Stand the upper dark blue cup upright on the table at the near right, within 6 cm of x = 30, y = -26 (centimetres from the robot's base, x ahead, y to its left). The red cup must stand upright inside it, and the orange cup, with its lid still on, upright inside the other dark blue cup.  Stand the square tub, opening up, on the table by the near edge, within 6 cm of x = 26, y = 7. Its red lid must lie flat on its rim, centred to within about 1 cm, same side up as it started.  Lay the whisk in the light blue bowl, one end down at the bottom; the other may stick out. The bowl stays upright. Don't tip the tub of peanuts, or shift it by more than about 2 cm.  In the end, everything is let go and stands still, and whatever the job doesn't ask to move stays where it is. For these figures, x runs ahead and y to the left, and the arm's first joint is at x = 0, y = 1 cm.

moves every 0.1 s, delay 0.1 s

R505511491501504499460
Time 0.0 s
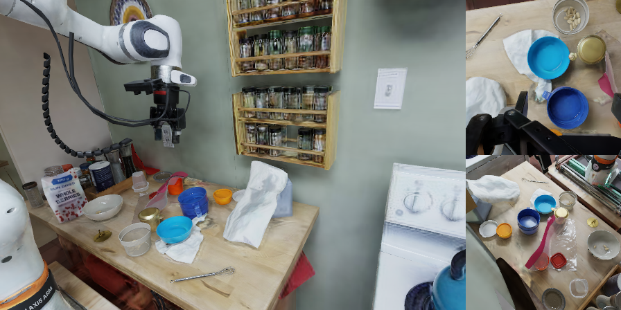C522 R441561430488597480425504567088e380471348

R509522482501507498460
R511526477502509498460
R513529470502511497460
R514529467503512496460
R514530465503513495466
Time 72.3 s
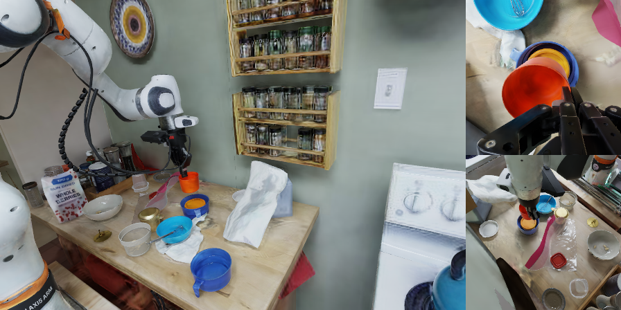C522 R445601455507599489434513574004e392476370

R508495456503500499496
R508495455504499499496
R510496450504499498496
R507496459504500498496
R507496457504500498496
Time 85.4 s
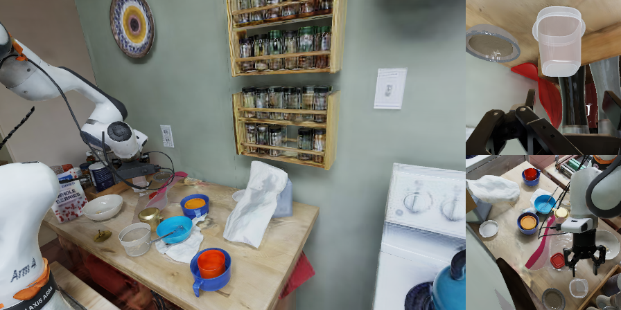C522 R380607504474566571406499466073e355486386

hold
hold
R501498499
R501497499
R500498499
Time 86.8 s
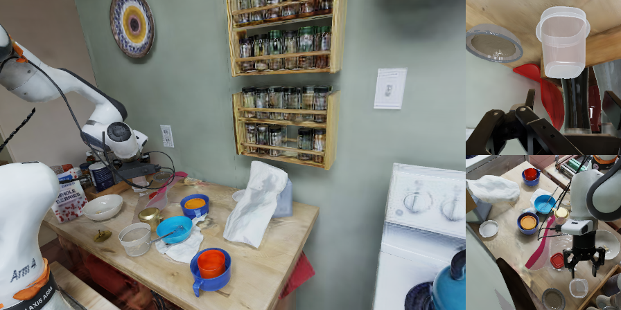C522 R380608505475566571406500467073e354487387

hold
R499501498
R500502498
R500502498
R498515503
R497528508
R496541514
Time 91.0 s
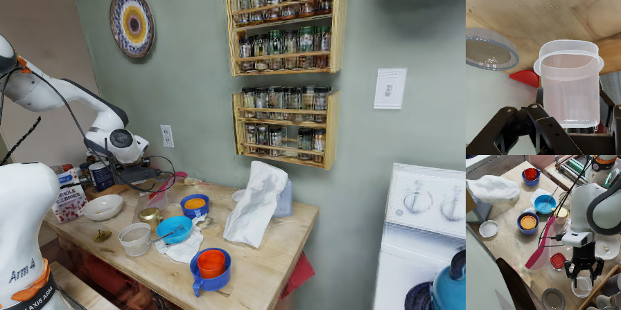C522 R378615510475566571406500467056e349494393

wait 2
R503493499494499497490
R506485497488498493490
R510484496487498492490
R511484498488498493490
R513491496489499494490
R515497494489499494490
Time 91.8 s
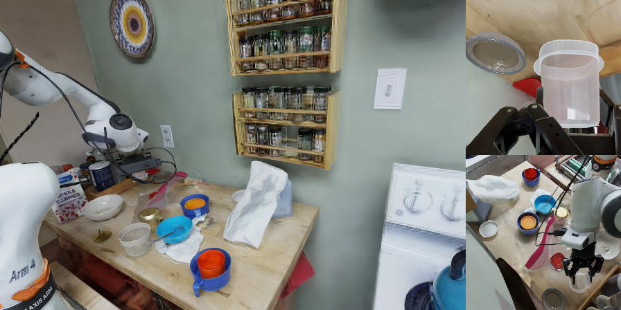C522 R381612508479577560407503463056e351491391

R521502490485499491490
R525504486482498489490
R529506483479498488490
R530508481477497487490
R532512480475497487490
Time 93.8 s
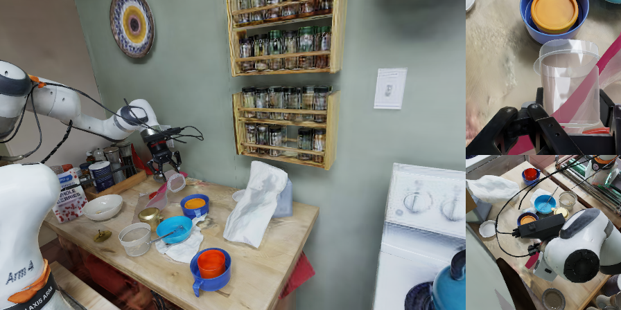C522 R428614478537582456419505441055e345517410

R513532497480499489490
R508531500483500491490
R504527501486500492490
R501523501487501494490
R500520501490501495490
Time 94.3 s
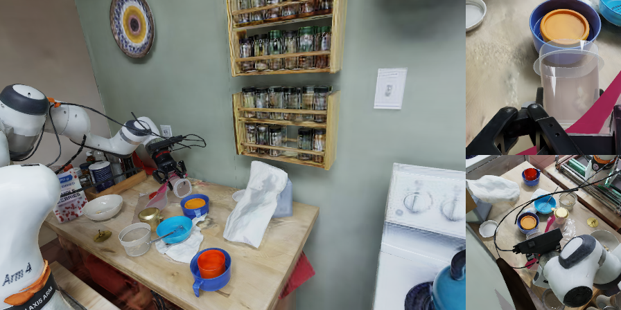C522 R433622476548566442422502438055e347532417

R499519501492502497490
R499518500495502498490
R499517499496502499490
R498516498496502500490
R498516497497503500490
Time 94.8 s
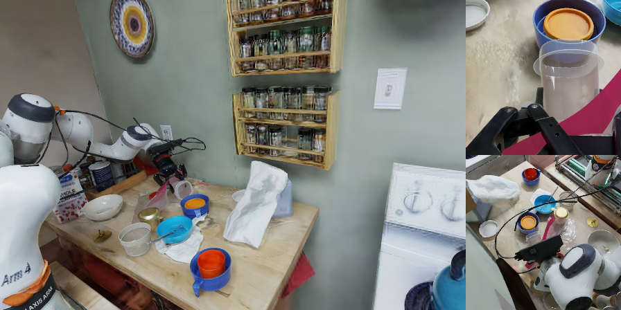C522 R433625477551561440423502437055e348538419

R497516497497503501490
R498516497497503501490
R497516497497503501490
R497515498497503501490
R497514497497503500490
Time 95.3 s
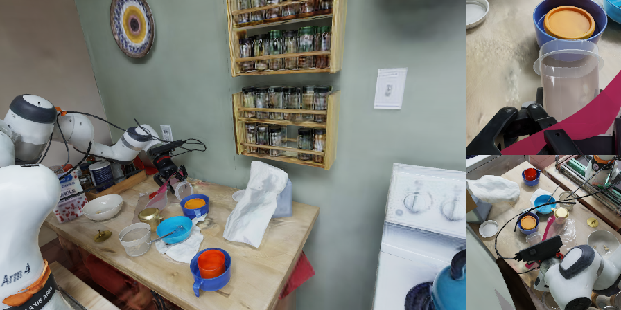C522 R433627477551561440423502437055e349539419

R497514497497503500490
R496513497497503500490
R496513497497502501490
R498512498497502501490
R499508499
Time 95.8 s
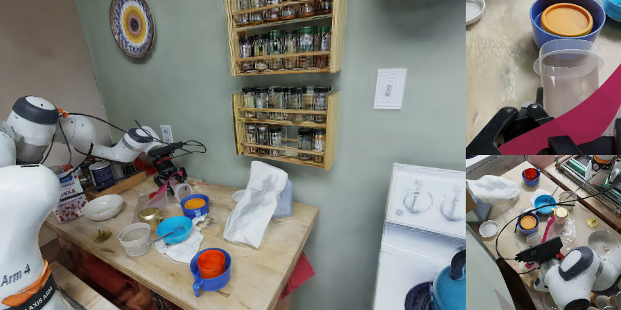C522 R433629476550560438422501438055e349540419

R499504501
R499501502
R498500502
R498500500
R498500499
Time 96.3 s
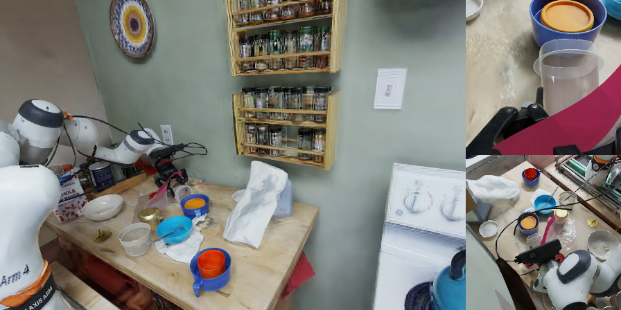C522 R433630476550559436421500438055e351543420

R498500498
R498500498
R498500498
R498500498
R499500498
R499500498
R499500498
R499500498
R499500498
R499500498
R499500498
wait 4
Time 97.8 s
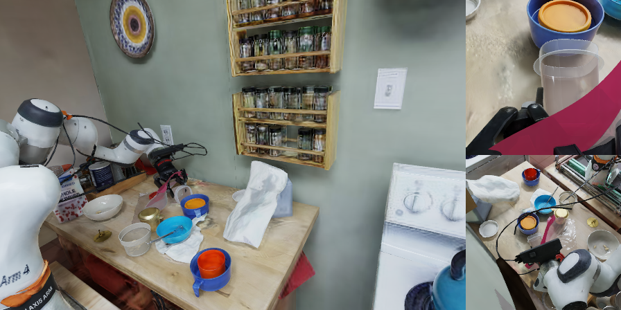C522 R433630476549560436421499439055e351542420

hold
hold
R501500502
R501500502501499500532
R501500502501499500532
R501500502501499500532
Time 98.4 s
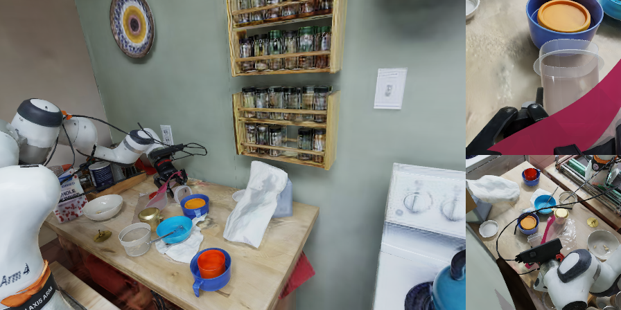C522 R432630476549560436421499439059e351542420

R501499501500499499526
R501498501500500499516
R501497501500500499507
R502497501
R501498501
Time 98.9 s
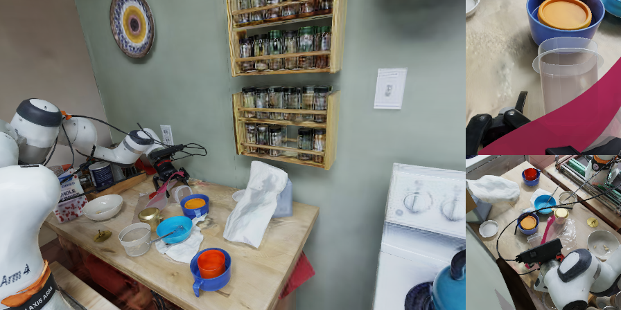C522 R432631476549560437421500439088e350542420

R501498501
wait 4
R501499499504500504500
R501499499510500508500
R501498496515500513500
R499498492519500517500
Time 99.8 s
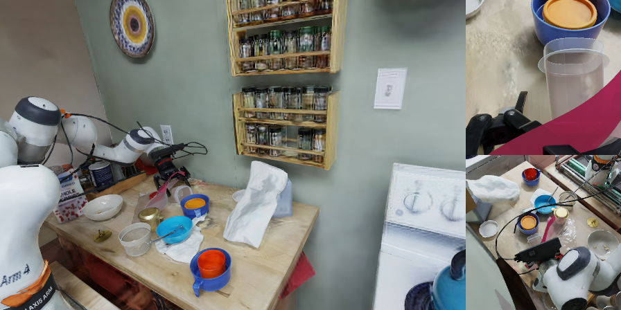C522 R434630477548564441421502438088e350539419

R498497489520500520500
R496498487521500522500
R495499486521499522500
R495500485522499522500e516436476
R494500486522498522500e522437475
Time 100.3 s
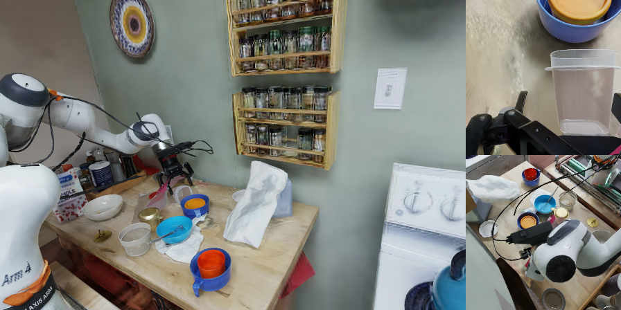C522 R436630477534585460420504440088e350523414

R492502486522498523500
R490503489522497523500
R491502491523497523500
R492502492523497522500
R493501493524497522500
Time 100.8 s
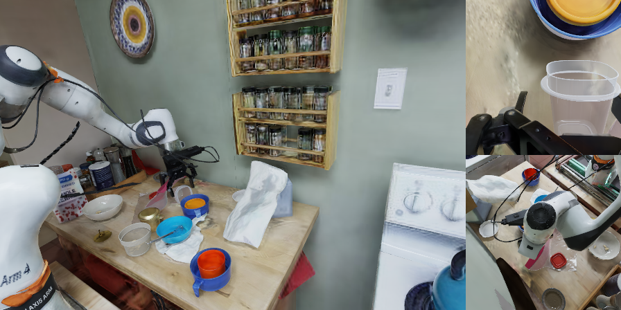C522 R436630475514598485420502440088e358506408

R494500493524497521500
R495499494524497520500
R496498494524497519500
R497498495524497519500e551476478
R498498495524497517500e548482480
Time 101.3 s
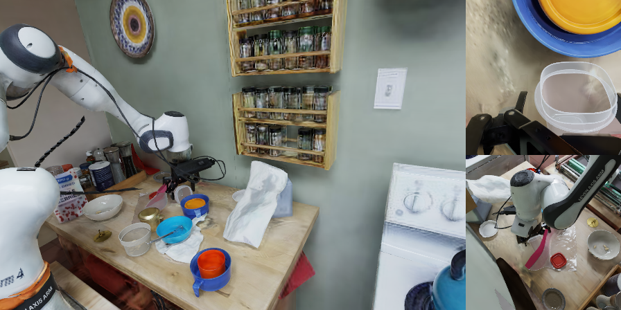C522 R435632473489598513420499441088e373495402

R500499495524497516500
R500498495520498513500
R498499495516497511500
R496500497510497506500
R495501499507497503500
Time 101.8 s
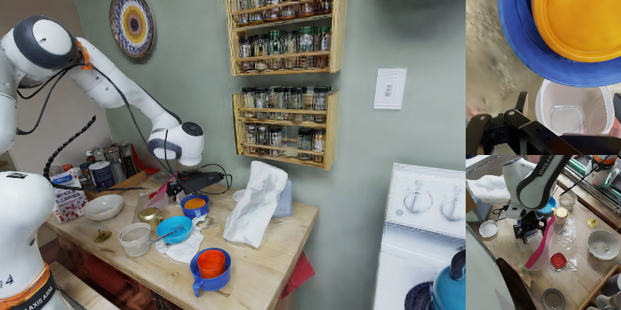C522 R437631472472589536419499441088e387492397

R494501499504497501500
R494502499503497501500
R496502497503498501500
R498502496503498500500
R499502496
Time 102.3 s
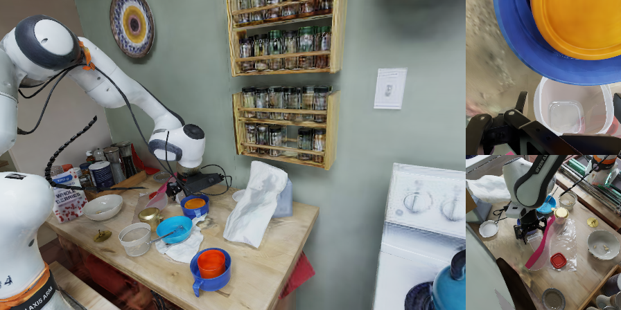C522 R436631473470587539420499440088e388491397

R499501496
hold
hold
hold
hold
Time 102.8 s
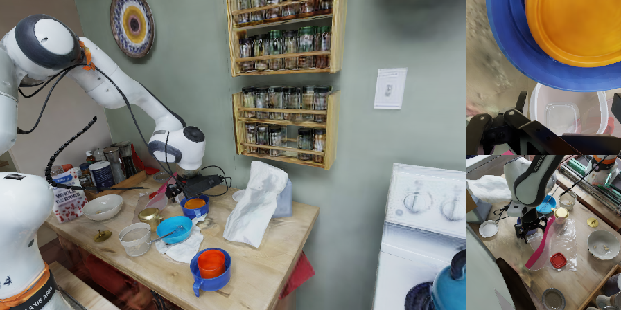C522 R435631471470586540421501439088e388491396

hold
hold
hold
R501501500499500500460
R501501500499500500460
R501501500499500500460
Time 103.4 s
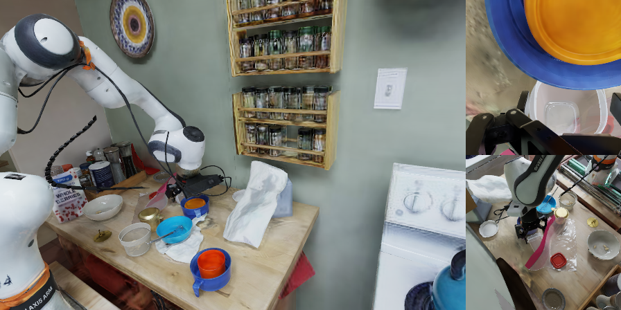C522 R435631472469586540421501439081e388491396

R501501500499500500460
R501501500499500500460
R501501500499500500460
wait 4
R501489500
R501477500
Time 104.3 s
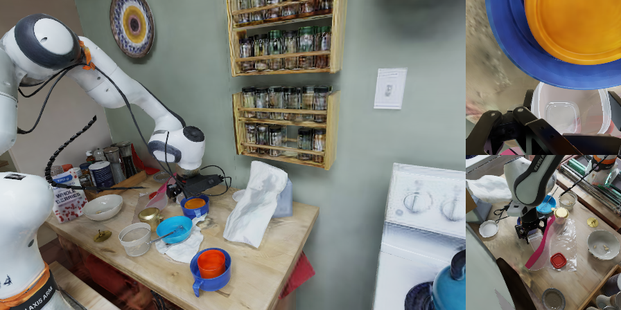C522 R435631472469586540421501438076e388490396

R501460501
R500446501
R497454501
R494468498
R492485494
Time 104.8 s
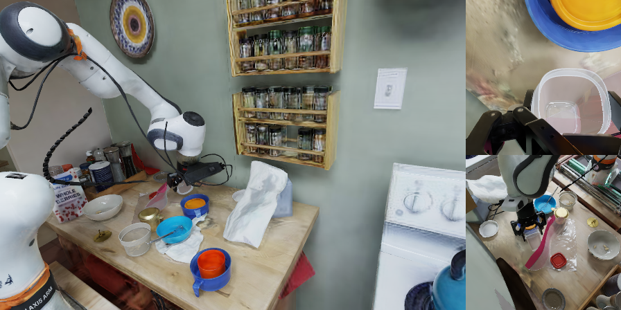C522 R437619473470587539421501438076e388486390

R493496492
R494500493
R495499494
R496498496
R497496498
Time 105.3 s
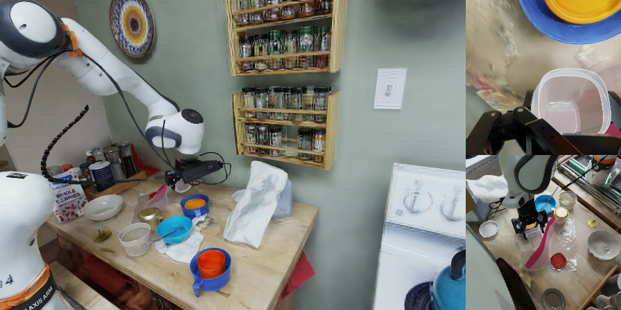C522 R436618472470587539421500438076e387484388

R499496499
R500497500
hold
hold
hold
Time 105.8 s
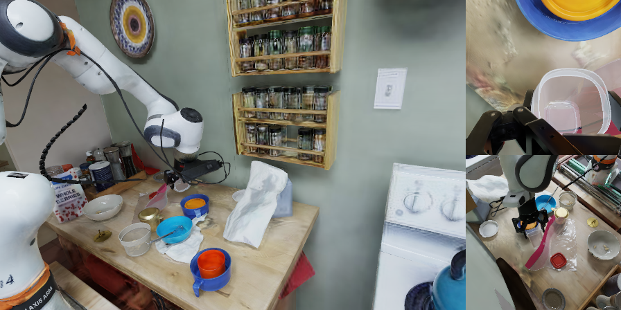C522 R435617472469587540421500439076e387483386

hold
R499487499496498495490
R498472498493496490490
R492467496492496487490
R486466496494496487490
R481472491495497488490
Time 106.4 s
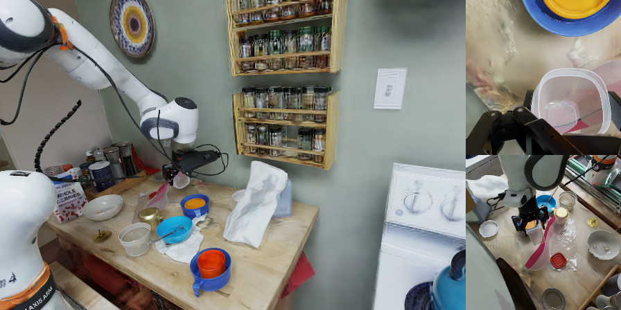C522 R435611470475592530424501435076e385481382

R481478487495497489490
R480485484495497489490
R479491483496497489490
R477494483496497489490
R475496484496497490490
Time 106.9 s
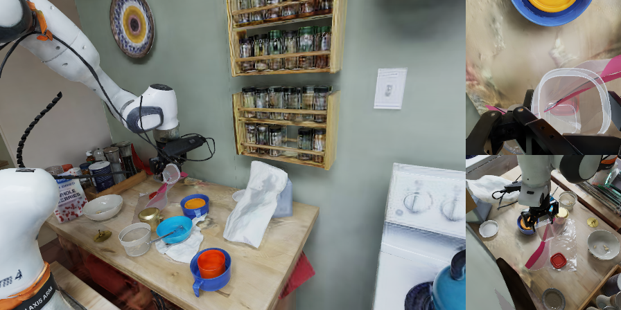C522 R428605465488597519428505430076e384475370

R475498484496497490490
R475498485496497490490
R475499486496496490490
R474499487497496490490
R470500482495495488490
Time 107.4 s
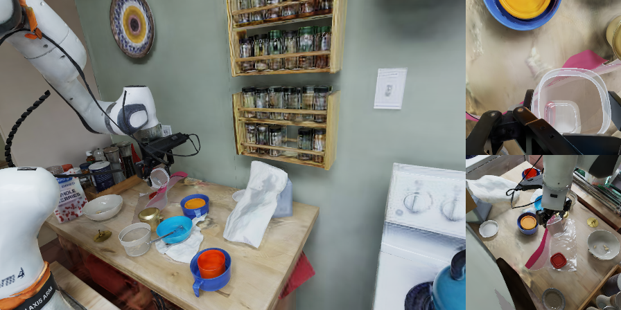C522 R419606458501600509433507426076e386473361

R467501477493494486490
R470501477493495488490
R471500473492495488490
R474500469491495486490
R479499472492496487490
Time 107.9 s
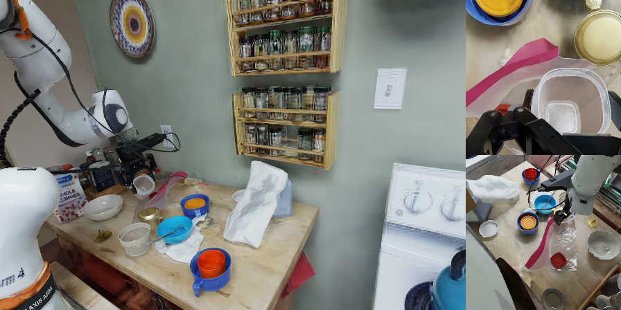C522 R407607447520598498441510420076e386472355

R479500468492495487490
R480501465491495486490
R483501468492495487490
R483501465492494487490
R483501463491494486490
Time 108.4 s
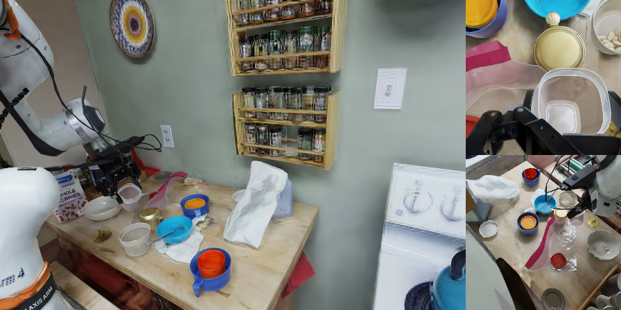C522 R400608436536593489448510415076e384471352

R485501466491495487490
R484501464491494486490
R484501462490493485490
R486501466491494487490
R485507465490494486490
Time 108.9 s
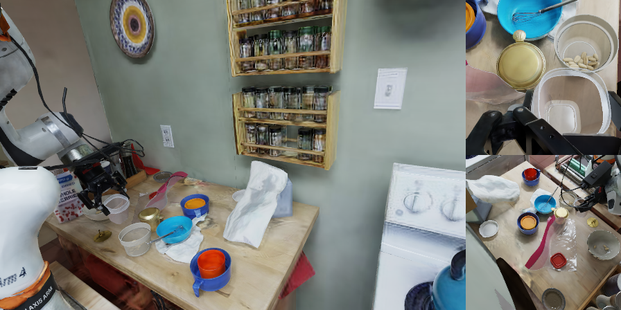C522 R395609422553583480456507411076e381471351

R487512467490494485490
R489515472491494486490
R491521483493495489490
R495524493494497493490
R497525499496499495490
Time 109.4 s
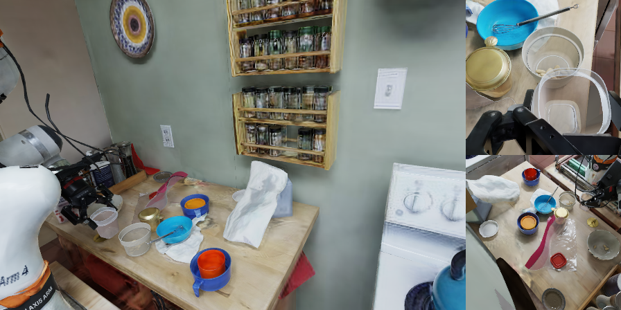C522 R391613410566572477463504407076e377472355

R498524503497499497490
R496522506498499498490
R495517507
R494515507
R493514507
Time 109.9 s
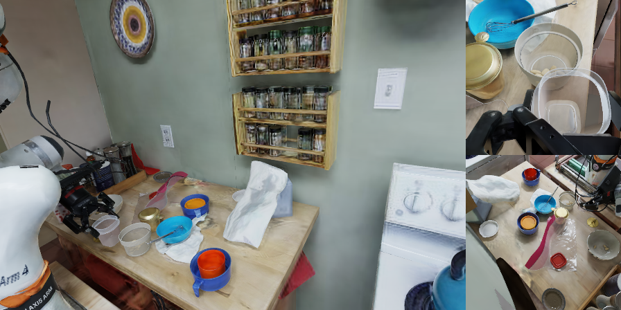C522 R392618408569568476464503407076e372473362

R493514507
R493513507
R494513506
R494513506
R494513506
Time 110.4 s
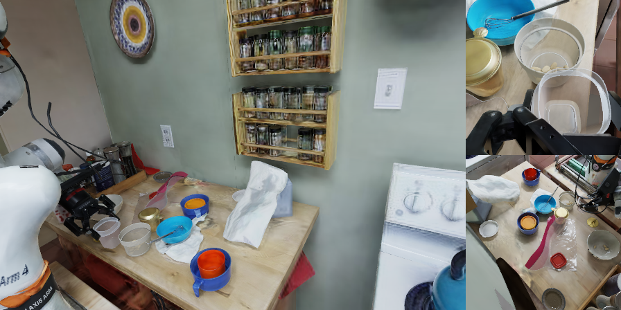C522 R392620409569568476464503407076e371474365

R494512506
R494511506
R494509506
R494508506
R494508506
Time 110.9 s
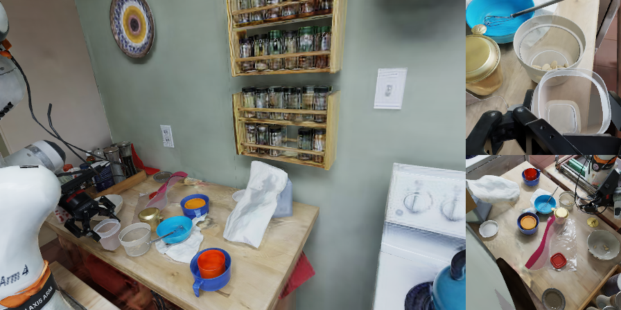C522 R392621409569568476464503407076e370474366

R494508506
R495507505
R497505503
R498503501
hold
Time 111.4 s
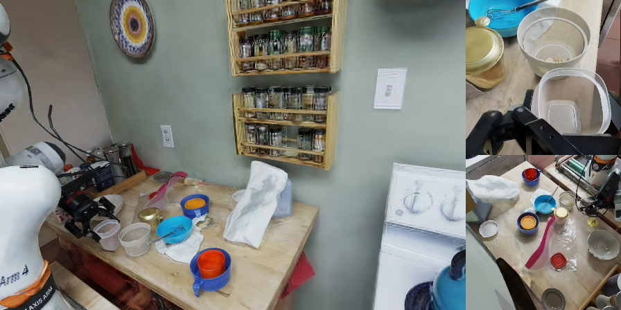C522 R391623410569568476465503406076e369475369

hold
hold
hold
R500500498500501501514
R500500498499501501512
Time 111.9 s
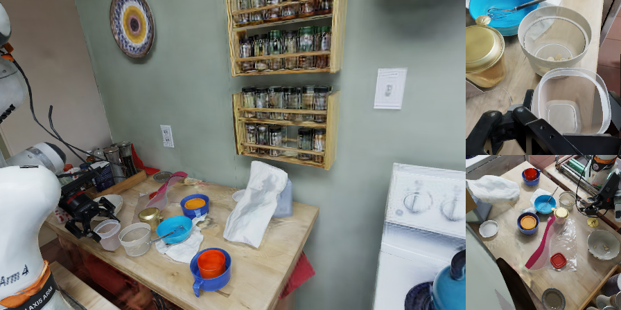C522 R391623411569568476465503406076e368475369

R499500498499501501512
R499499498499500500507
hold
hold
hold
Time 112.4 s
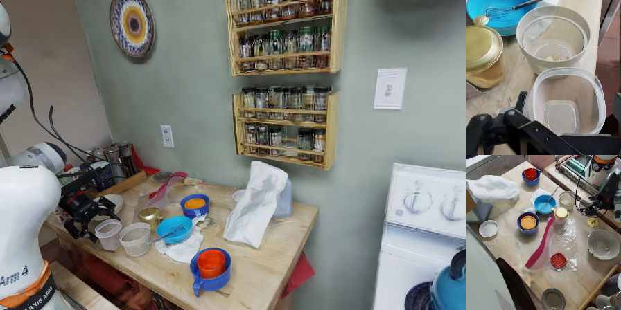C522 R391624410569568475464503407088e368475369

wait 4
R501481499
R501464499
R500445505502502503500
R499432511505503507500
R501447524506504510500
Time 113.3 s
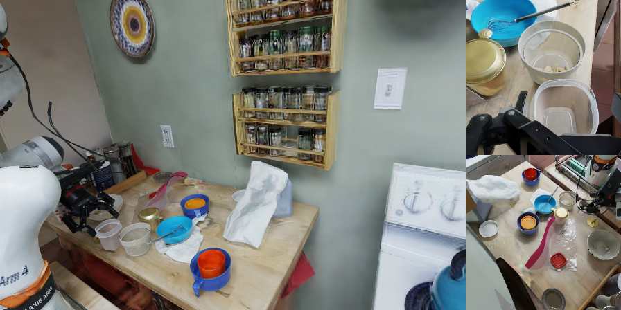C522 R391613411569568473463502407088e372473363

R505467534507505511500
R509486539506505511500
R511501543504506510500
R510511548504506510500
R509515551504506509500
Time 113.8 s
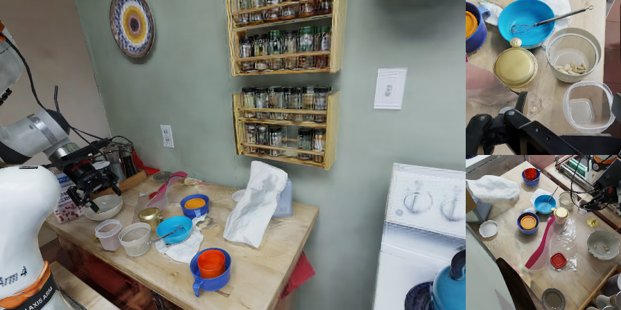C522 R392604423559577476458504409088e378471354

R509518553504506508500
R510519554504506508500
R510518555504505508500
R511518555504505508500
R511517556504505507500
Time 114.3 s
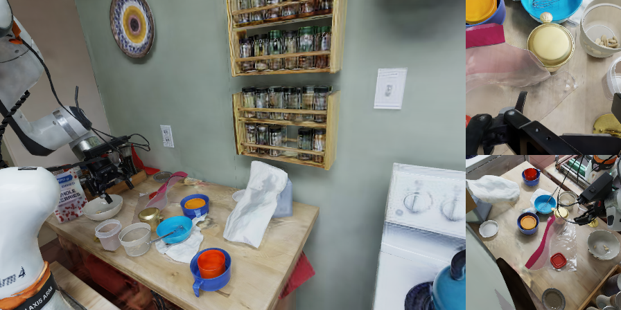C522 R394609439547585477451503413088e376474365

R512517556504505507500
R512517556504505507500
R512518556504505507500
R513518556505505507500
R513518557505505507500
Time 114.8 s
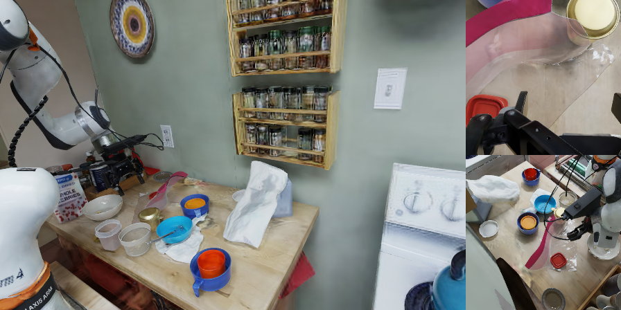C522 R396613457536591478445502417088e373478377

R514517557505505507500
R514516554504504506500
R512513543503503504500e504520531
R510513538503502503500e505518528
R508512533503502503500
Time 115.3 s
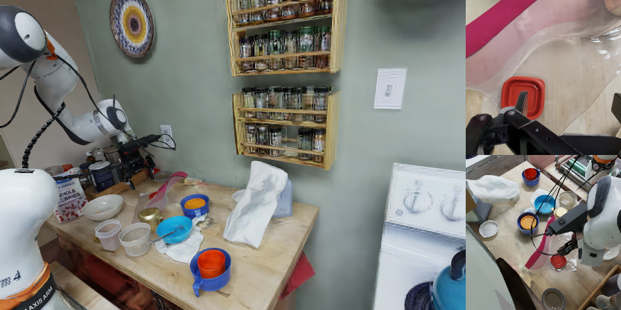C522 R399617473526595481439501420088e373484388

R506510530503502504500
R506509528503502503500
R506508525502501503500
R506508522
R505508519502501502500
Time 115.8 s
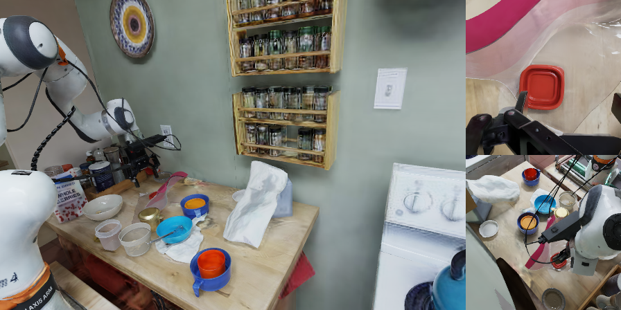C522 R401619481521596483437500422088e374488394

R505507517
R505507517
R505506516502501501500
R505506513
R505505510
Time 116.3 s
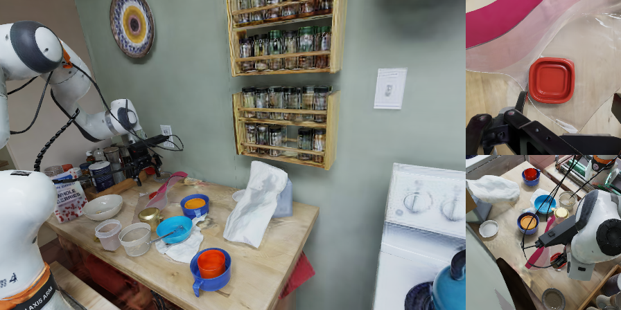C522 R401620485519597484436500423088e375490396

R505505508
R504504508
R504504507
R504504506
R503503504
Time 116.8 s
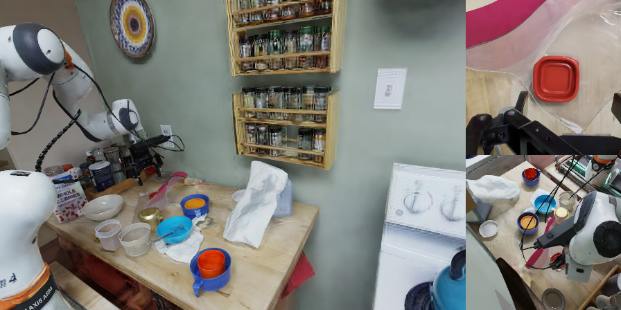C522 R402621486519597484436500423088e375491397

R501502503
hold
hold
hold
hold
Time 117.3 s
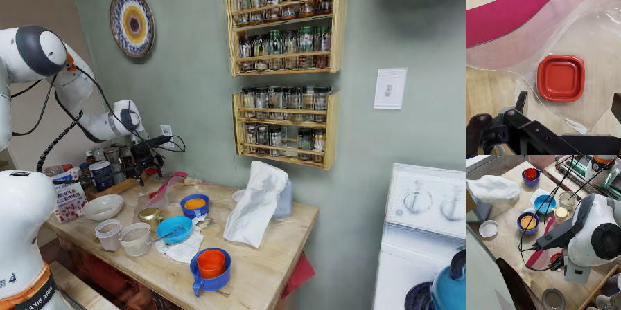C522 R402621487519597485436500423088e375492398

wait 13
R503512497
R505522496
R507529495
R507529496500501500500
R507528497
R506523499
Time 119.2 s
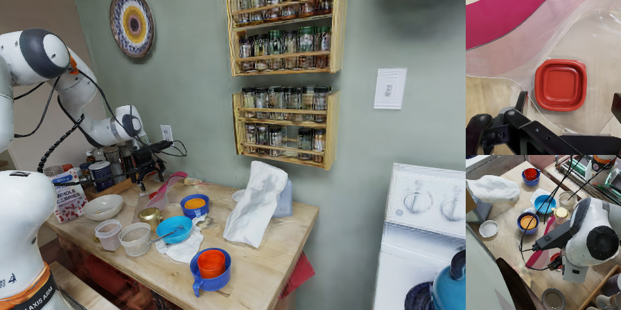C522 R403627486519597484436500424088e376494400

R505519500
R504516500
R504515500
R503514500
R503514500
